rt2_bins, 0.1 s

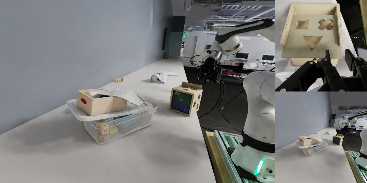R 185 -346 180, 29 54 -79, -90 44 -2, 32. Camera 362 614 358, 23 -93 -29, -96 -26 7

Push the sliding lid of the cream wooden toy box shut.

0 136 131 131 117 134 128 162
